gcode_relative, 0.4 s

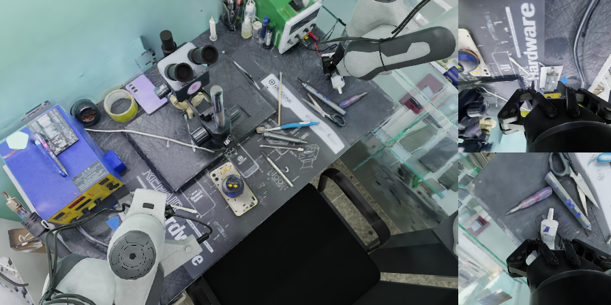R 600 -458 15, 0 1 -100, 49 87 1, 40. L 503 253 94, 32 0 -95, -1 100 -1, 62. Camera 305 140 937, 27 -17 -95, -54 -84 0

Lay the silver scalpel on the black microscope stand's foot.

T1 G91 G1 X-0.2 Y0.0 Z7.5 A0.0 B0.0 C0.0 S0.4
T2 G91 G1 X-11.9 Y-45.5 Z7.7 A0.0 B2.2 C0.3 S62.3
